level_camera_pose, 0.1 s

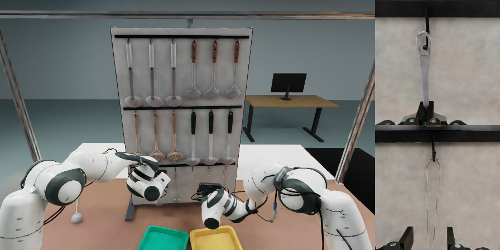R 130 837 1043, 5 17 98, 100 1 -6, 42. L -177 827 1043, -6 52 85, 100 1 6, 6. Camera 1057, 0 38 92, 100 0 0
R532709511505517598600501494042 L456707511494552585600501506006

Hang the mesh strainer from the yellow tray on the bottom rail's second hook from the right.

R533708507507516599600501493043 L456708512495551586600501505000
